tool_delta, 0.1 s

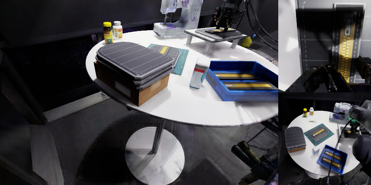R 440 171 757, 0 100 0, -44 0 90, 43. Camera 273, 2 63 78, 100 -4 0

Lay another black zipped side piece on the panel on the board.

R501498499500501500460
